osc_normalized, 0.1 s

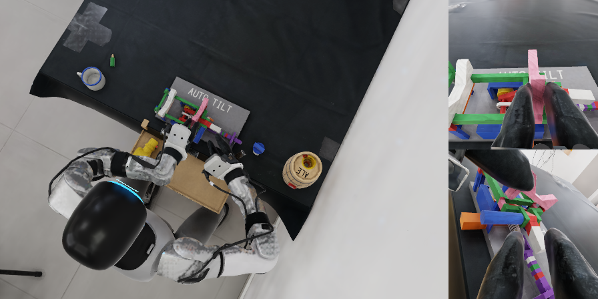R 296 -39 87, 53 82 -21, 79 -38 48, 19. L 308 34 108, 94 5 -34, 5 -100 0, 12. Camera 101 -177 1220, 16 9 -98, 49 -87 0

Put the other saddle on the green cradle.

[0.000, 0.000, 0.000, 0.000, 0.000, 0.000, 0.49, -0.002, 0.007, -0.018, -0.003, 0.010, -0.010, 1.00]
